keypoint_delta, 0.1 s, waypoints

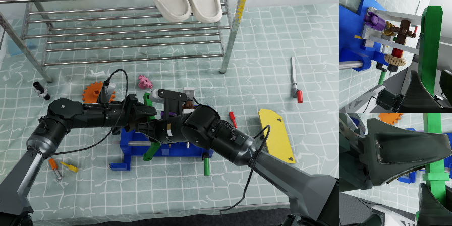R -49 682 267, -46 85 25, 88 46 7, 16. L -60 680 315, 84 49 22, 43 -86 26, 33. Camera 899, -1 90 43, 100 1 0

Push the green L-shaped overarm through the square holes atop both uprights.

R504493480545524501519504499 L460489490502498501498505498
